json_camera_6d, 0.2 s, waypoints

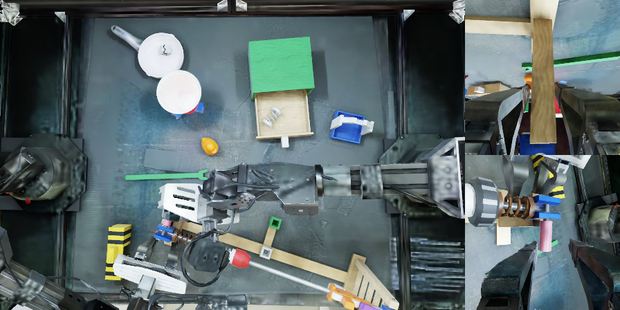R -112 115 640, -61 37 70, -79 -28 -55, 32. L -146 179 733, 18 -62 76, -97 -24 4, 24. Camera 846, -2 -7 -100
{"right": {"position": [-0.112, 0.115, 0.640], "rotation": [0.008, 0.887, -0.462, -0.790, -0.277, -0.546], "gripper": 0.032}, "left": {"position": [-0.146, 0.179, 0.733], "rotation": [-0.163, 0.747, 0.644, -0.969, -0.243, 0.037], "gripper": 0.024}}

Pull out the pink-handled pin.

{"right": {"position": [-0.124, 0.129, 0.640], "rotation": [0.063, 0.905, -0.422, -0.782, -0.218, -0.584], "gripper": 0.032}, "left": {"position": [-0.162, 0.202, 0.733], "rotation": [-0.116, 0.771, 0.626, -0.984, -0.174, 0.032], "gripper": 0.000}}
